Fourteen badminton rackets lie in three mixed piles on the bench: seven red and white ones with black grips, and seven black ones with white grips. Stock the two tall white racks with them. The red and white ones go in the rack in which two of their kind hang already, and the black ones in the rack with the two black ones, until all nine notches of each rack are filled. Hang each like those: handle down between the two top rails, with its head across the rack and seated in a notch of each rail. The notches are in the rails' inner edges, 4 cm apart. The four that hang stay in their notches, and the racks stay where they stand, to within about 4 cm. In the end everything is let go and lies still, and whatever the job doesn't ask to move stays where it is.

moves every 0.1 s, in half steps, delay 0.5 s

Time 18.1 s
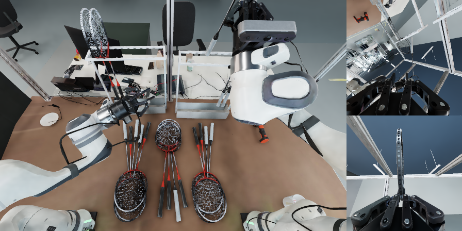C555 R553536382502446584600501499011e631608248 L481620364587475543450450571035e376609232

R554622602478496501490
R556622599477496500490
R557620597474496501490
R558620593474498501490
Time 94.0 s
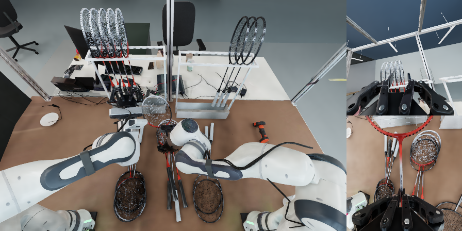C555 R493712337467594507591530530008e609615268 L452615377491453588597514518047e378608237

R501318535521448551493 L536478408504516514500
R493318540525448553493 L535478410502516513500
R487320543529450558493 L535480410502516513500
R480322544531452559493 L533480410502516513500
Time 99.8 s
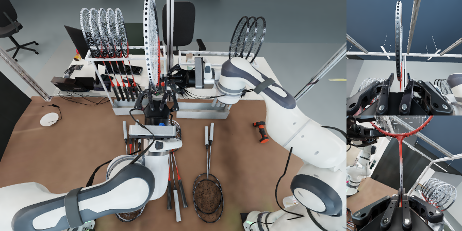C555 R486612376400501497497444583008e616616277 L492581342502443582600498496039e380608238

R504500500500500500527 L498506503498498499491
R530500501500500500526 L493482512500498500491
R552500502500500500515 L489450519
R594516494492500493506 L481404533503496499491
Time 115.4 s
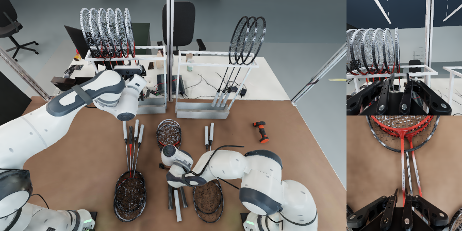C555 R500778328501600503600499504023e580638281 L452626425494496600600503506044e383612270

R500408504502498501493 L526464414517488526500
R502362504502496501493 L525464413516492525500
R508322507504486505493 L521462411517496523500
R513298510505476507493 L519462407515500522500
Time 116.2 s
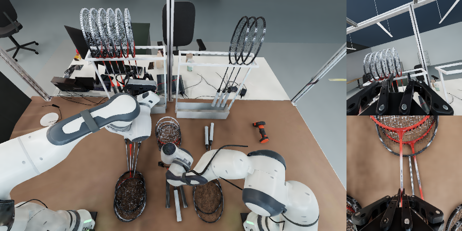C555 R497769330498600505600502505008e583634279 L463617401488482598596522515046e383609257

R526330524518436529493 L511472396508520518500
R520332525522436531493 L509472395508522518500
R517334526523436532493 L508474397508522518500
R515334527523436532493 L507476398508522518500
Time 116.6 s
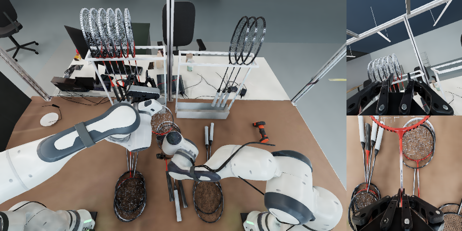C555 R494741336486599510596511524008e595624274 L467612389493477597594530514046e381608249

R511330529525438533493 L506480400507522516500
R507328532527440534493 L507482403507522516500
R501324535528442536493 L507484403509520512500
R495322536528444539493 L507486403511520509500
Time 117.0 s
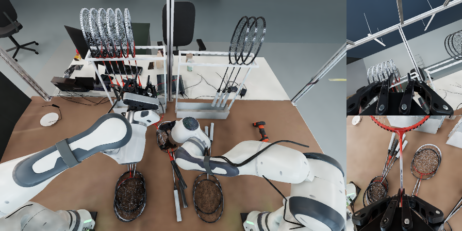C555 R494715343467594510581522554008e607616270 L472607376506476597593536504046e377608238

R493322540529450542493 L507488403511520504500
R490322545532454546493 L507492403512522500500
R488322549532460548493 L506494404511522493500
R486324552533464551493 L506496404512524486500
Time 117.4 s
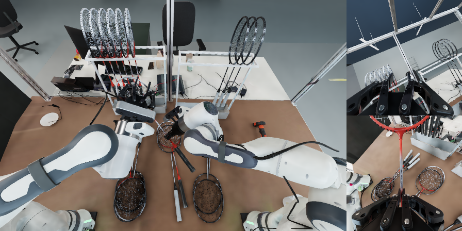C555 R494691350447584510556526579008e615612265 L475603362519475595590542493046e371610227

R484326553535470555493 L506498404514524483500
R480330555536474558493 L506500404515524478500
R477342556539476557493 L506498409516524477500
R475352555542476556493 L506492413516522472500
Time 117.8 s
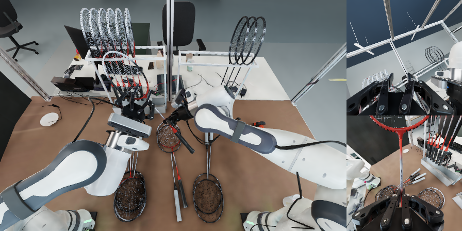C555 R492665359427567507530522593008e618611265 L478599348530472591588544485046e366613219

R477372549547476550493 L516482428519520471500
R478386543555476545493 L526472443519520471500
R480412530562476537493 L534466473516516477500
R481428521567478531493 L539464499513514482500
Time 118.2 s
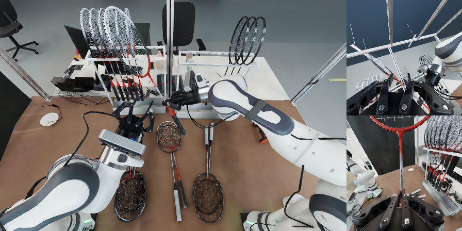C555 R491639368409541508513511599008e619612267 L480598334538465586589538475046e360616213

R484452507566480522493 L541468517510510487500
R488470498564484516493 L544470528507506492500
R490482490551486511493 L540474530506504494500
R494486483542488508493 L534476529505504496500
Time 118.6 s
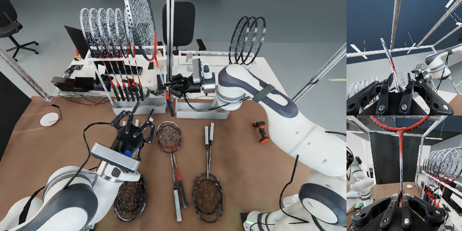C555 R489621377401515506505488599008e617614272 L482594324542456579590528468046e356617211

R497486482525490505493 L526482524506502497500
R498484483514492503493 L519486515506502497500
R499482481508492502493 L516490509506502497500
R499482481505492503493 L513492505506502497500
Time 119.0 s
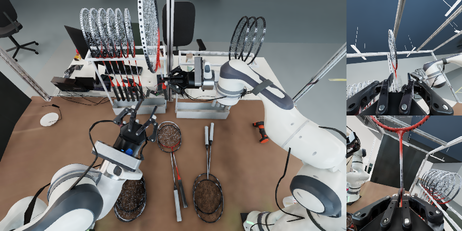C555 R487617380400503503501457590008e615616277 L485590325542452577591524465046e358616214

R499482481503492502493 L511492504506502497500
R499484481501492503493 L511492504506502497500
R501486487501494503493 L511494504
R502492492 L510498503
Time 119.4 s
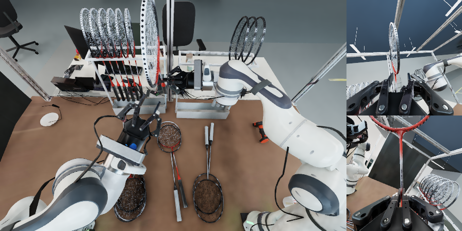C555 R487617381400502502501446584008e615616278 L488589328542452576591524465046e360614217

R502496497 L509500500
L504500498
hold
L498498496
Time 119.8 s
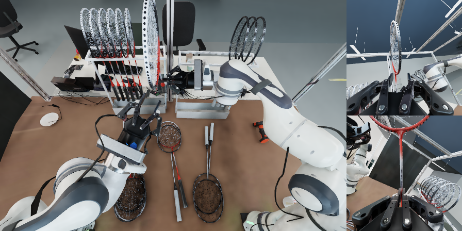C555 R486616379400501500499445583008e615616278 L488588328542450575591523465046e361614217

hold
hold
hold
hold
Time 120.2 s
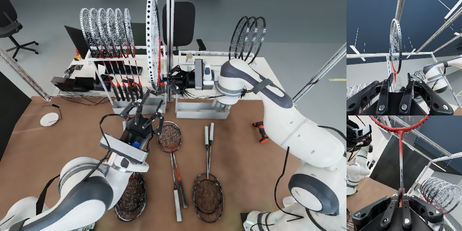C555 R486615378400500498499445583008e615616278 L489588329543449575591523464046e362613218

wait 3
L498498503500492496500
L500496509500484491500
L503496518498474483500
L510498527498464480500
L517500535496460479500
L522500542494458478500
L524492560491460479500
L523484573490464481500
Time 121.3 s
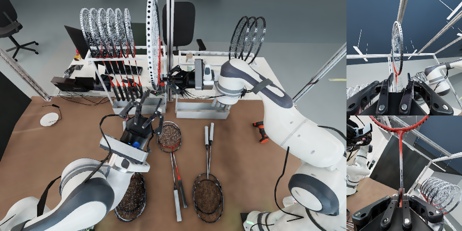C555 R486615378400500498499445583008e615616278 L489586328538446575593520468046e364613218

L520480578489474487500
L517480579490482494500
L513488558489488499500
L511494534493492500500
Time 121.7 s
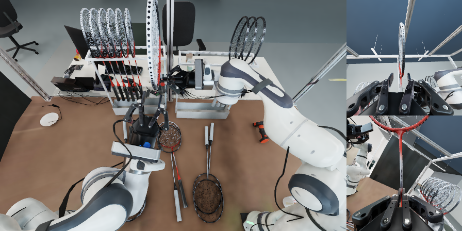C555 R486615378400500498499445583008e615616278 L488584330516441579599508485046e371611222

L511500513495494501460
L510504506496496502460
L510506503496496502460
L509506505495496504467
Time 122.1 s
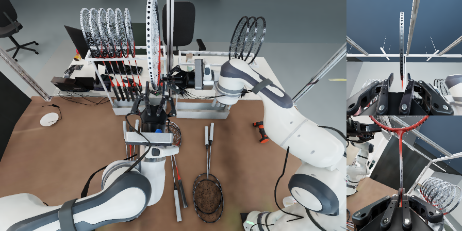C555 R486615378400500498499445583008e615616278 L490581339503442581600500496046e379609233

L508506507496496502477
L505506507495496501486
R504498500500500500527 L501506505496498500491
R505498499500500500527 L500506504496498500491
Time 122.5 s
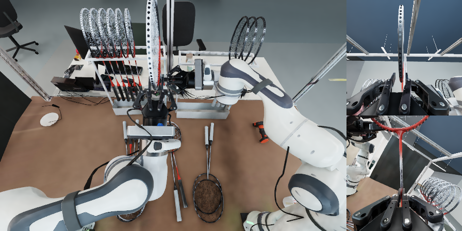C555 R486615378400500498499445583008e615616278 L490580341502442582600499498029e380609235

R530496496500500500526 L496482511498498499491
R554500499501500498516 L494452515
R598516498494502494506 L486408529503496499491
R634530496488502493500 L479374545504496500491
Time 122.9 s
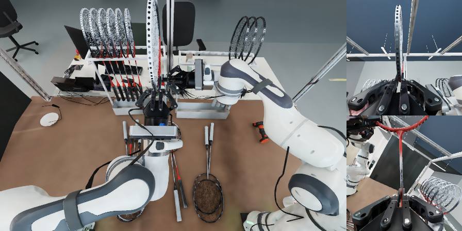C555 R486615379400500499499445583008e615616278 L491580341501443582600501499010e381609237

R636570492470508483500 L479348562504496500491
R624604485455514474500 L479334569504496500491
R594634477444518466500 L482334580
R569648472439520461500 L487338587505498503491
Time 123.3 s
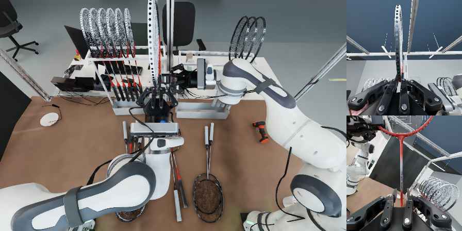C555 R490614379400500500500445583035e617615276 L491578343499445583600500501010e382609238

R557652477436524459500 L485356602504500505491
R553650484436526459500 L486370614504500505491
R550638489439524461500 L487394624
R546628492446524462500 L488412627502504504491
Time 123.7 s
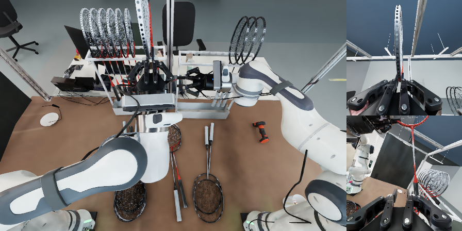C555 R509622382400506505502457590035e623612270 L485558351494444583600498506010e383609243

R538602494456520468500 L495434605502504504491
R532578497467516474500 L501448583504506505491
R521546500479512481500 L510460543506506506491
R512524502489508487500 L516466512507508504491
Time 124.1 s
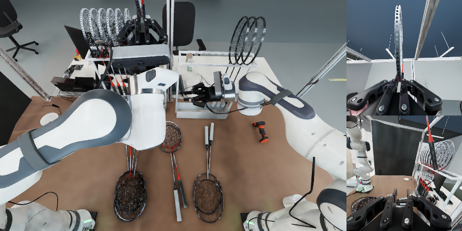C555 R518644379404526510507487599035e626610264 L480539366491445583599498510010e386609254

R509512505494506490500 L518470492509508505491
R507508504498504492500 L519472479509508505491
R507506504500504493500 L521474475508506507491
R507506504500504491500 L521476475508506507491
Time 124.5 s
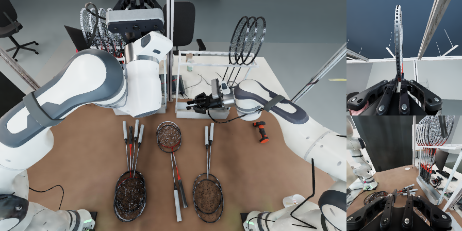C555 R522659378409541510514507599035e627610263 L476533383489446584599498511010e390612267

R505506503500502493500 L516482479506504506491
L510488487505504503491
L503496495
hold
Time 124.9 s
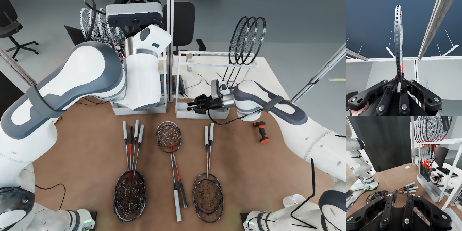C555 R523660378410542510516511598035e627610263 L476531386490446584599498510010e392614270

L497500501
L495500501
L495500501
L495500501
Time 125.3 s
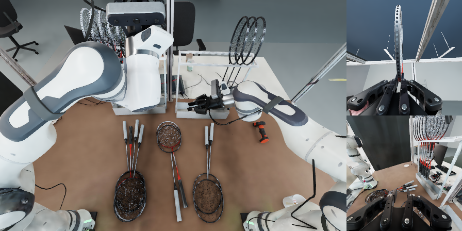C555 R524661378411545511518510598035e627610263 L479529384493444582600500508010e392614270

L496500500
hold
hold
hold
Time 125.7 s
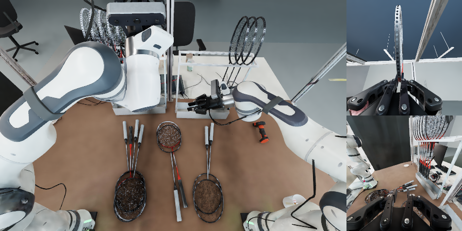C555 R524661378412545511518510598035e627610262 L479528384494443582600500508010e392614270

hold
hold
hold
L500504500
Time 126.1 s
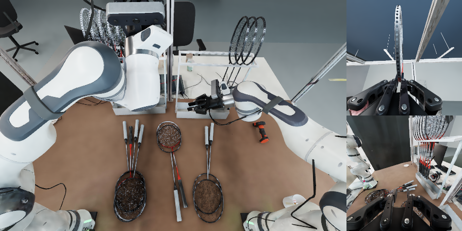C555 R524661378412545511518510598035e627610262 L478529384493443582600500508010e392614270

L500504500
R507516500496504495486 L498524512
R514532496489510491486 L493544524497500501491
R529564494479518481489 L488570541
R543588490471526474500 L483586555495500501491
R553610484465532468500 L478598566493500500491
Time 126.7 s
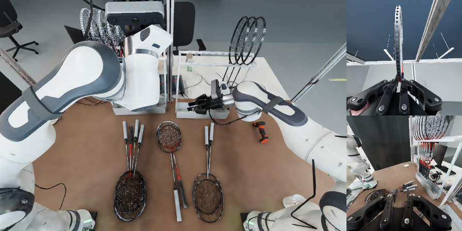C555 R524661378412546511518510598035e627610263 L478528384494443582600499508010e392613270

R559618478463536465500 L474602573491500500491
R562624476461538464500 L473604584489500499491
R565624475461540464500 L472606590488500500491
R566628473461542464500 L472608597487500499491
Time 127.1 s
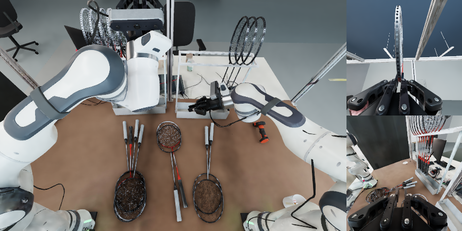C555 R526667378415551512523516596020e627610263 L478535388494444583600500507010e391613270

R567632476461544464500 L475610603485500498491
R565638475463546465500 L479612605483502497491
R564644477464548466500 L482612605480502498491
R562644476467550465500 L482612600479502497491
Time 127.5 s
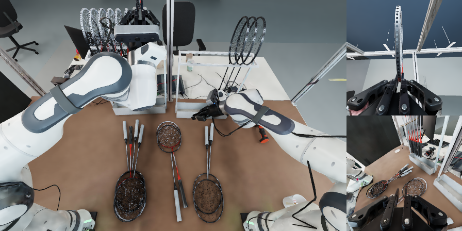C555 R534686376429569513542528586020e627610263 L473551401493449586600500508010e389613271

R563642474469552466500 L482612596477502496491
R562628473473554466500 L481616593472500496491
R561616470476554466500 L481618590471500495491
R557596468480556466500 L482620589469500494491
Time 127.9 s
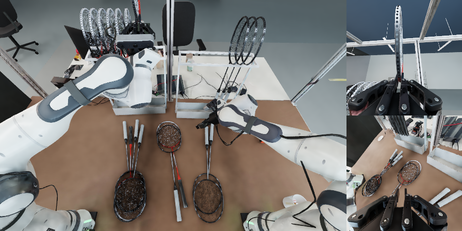C555 R544706372446584509565534568020e625610264 L467568416493456590600500508010e388615276

R557580466485556466500 L483618587468500496491
R553574464488556465500 L485616579468500496491
R554572462490556465500 L488612569469500498491
R547590467492550470500 L494604554471502498491
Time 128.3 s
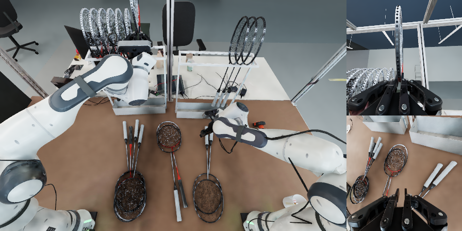C555 R555728368465594505585529543021e623612269 L462586431493467594600501508010e387617282

R542610471494542474500 L497598542473502499491
R530620480497530482500 L503586532479502500491
R519626490500520488500 L507580520484500500491
R509606496501512494500 L509568512488500500491
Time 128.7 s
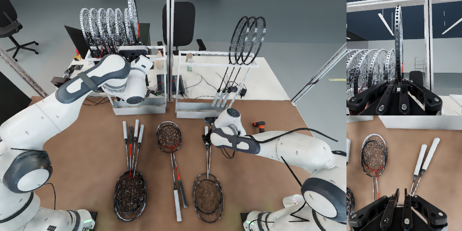C555 R564741363485599502598514515021e621613273 L456606442492481598600499508010e386620288

R504584500502506497500 L512558507491500500491
R502548504 L511538504494500499491
R500520507 L511520504
R500502509 L512508502
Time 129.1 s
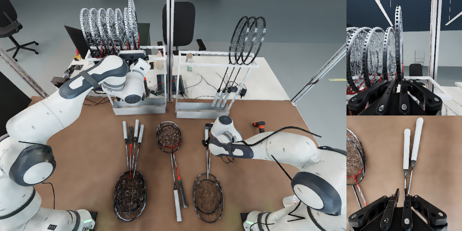C555 R570756359499600499600501495021e617616278 L453620448492493599600499507010e385622291

R500494509 L512502502
R499496506 L512502502
L512502502
L512502502
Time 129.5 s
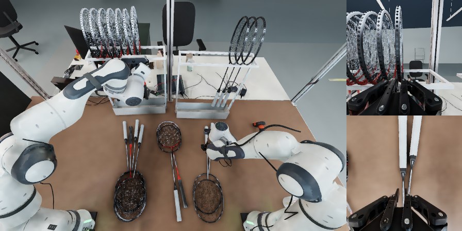C555 R571770357500600498600499492021e612621285 L453628449493496600600500507010e385623292

L512502502
R504500498 L512502502
R504500498 L510500503
L504498505
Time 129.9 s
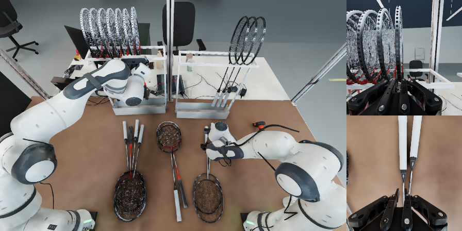C555 R571769359501600500600499492021e612621286 L453629449493497600600500507010e385623292

L501496505
L498496503
hold
hold
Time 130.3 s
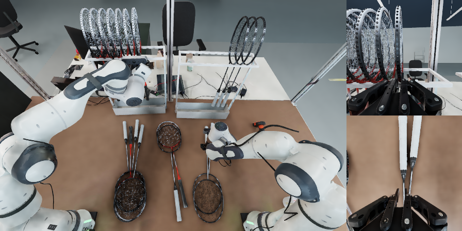C555 R571769359501600500600499491021e611621286 L454629449493497600600499507010e385623293

hold
hold
hold
hold
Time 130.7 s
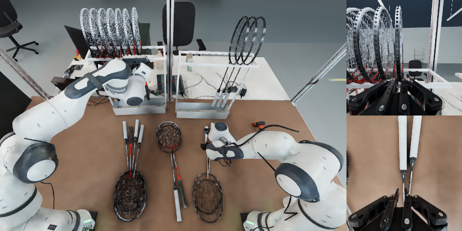C555 R571769359501600500600499491021e611621286 L455629449493497600600499507010e386623293

hold
hold
R501510498
R501522498499502502500
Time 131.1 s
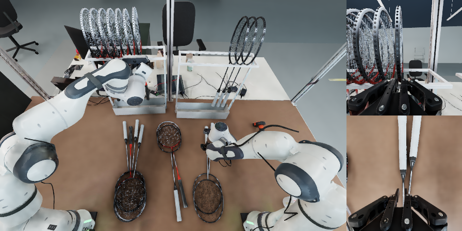C555 R571770359501600500600499491021e611621286 L455629449493497600600499507010e386624293

R504532498499504502500
R503542499
R501536503
R498530503
R495520504
R494514506
R494510506
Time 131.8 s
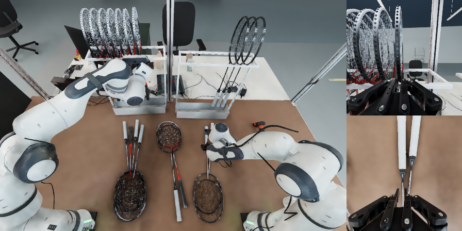C555 R572771358501600501600499491021e611621286 L455629449493497600600500507010e386624293

R494510506
R494510506
R493510505
R493506505
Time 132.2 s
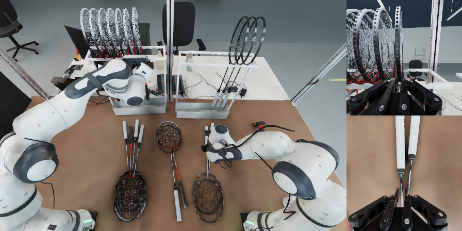C555 R572774357501600501600499491021e610622287 L455629449493497600600500507010e386624293

R494504503
R495500501
hold
hold
hold
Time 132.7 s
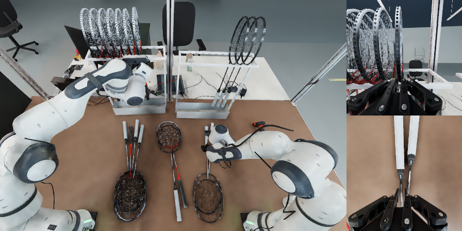C555 R572775358501600500599499489021e610623288 L455629449493497600600500507010e386624293

hold
hold
hold
hold
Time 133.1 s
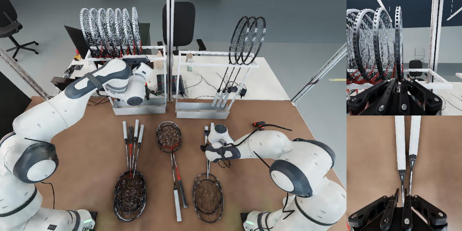C555 R571775358500600500599500489021e610624289 L455629449493497600600500507010e386624293

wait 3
R501506498 L500500500500500500519
R501512498 L500500500500500500519
R501518498 L500500479500500500518
R501524498 L503500458500500500509
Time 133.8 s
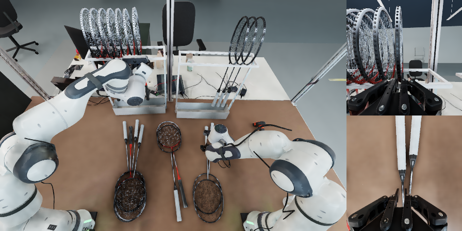C555 R571775358500600500599500490021e610624289 L455629449493497600600500507010e386624293

R500528500 L505502418
R499530502 L506502384
R498524503 L508494353494500487500
R497518505 L506490333487498479500
